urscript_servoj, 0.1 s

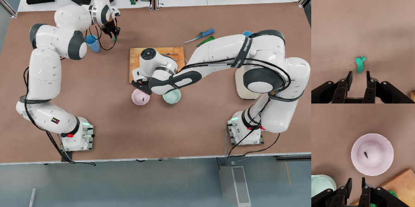R joints 67 24 2 -112 2 137 -79, 214 55 108, -3 3 -100, 55 84 1, 25. L joints -29 47 14 -85 -13 129 1, 681 321 45, 0 0 -100, -19 -98 0, 34. Camera -230 25 1098, 33 0 -94, -4 -100 -1
servoj([1.1636, 0.4235, 0.0429, -1.9525, 0.0389, 2.3853, -1.3785]) # right
rq_move(183) # right
servoj([-0.5044, 0.8187, 0.2390, -1.4886, -0.2194, 2.2577, 0.0116]) # left
rq_move(158) # left

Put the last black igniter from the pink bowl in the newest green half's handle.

servoj([1.1991, 0.5488, 0.0873, -1.8054, -0.0626, 2.3374, -1.5592]) # right
rq_move(182) # right
